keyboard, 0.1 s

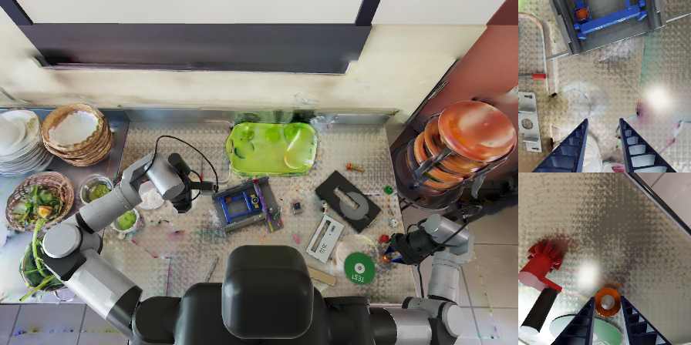R 514 1152 173, -23 97 -6, 63 10 -77, 28. L -229 1002 341, 11 99 8, 7 7 -99, 35. Camera 1171, 2 91 41, 100 -2 0

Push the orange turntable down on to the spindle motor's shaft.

R> x28 L> x1
